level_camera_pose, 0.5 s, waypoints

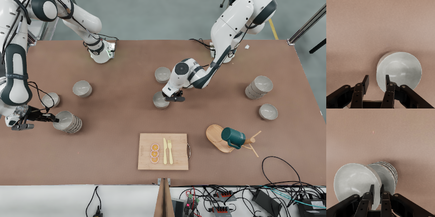R -673 881 255, 32 95 -1, -95 32 -3, 16. L 47 956 447, -13 99 1, -99 -13 -2, 41. Camera 1047, 0 94 35, 100 0 0
R332720314532595499405532497016 L512739362487599501401487498041

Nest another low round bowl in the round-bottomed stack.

R327722314529596502404529498000 L510739361486599500401486498041
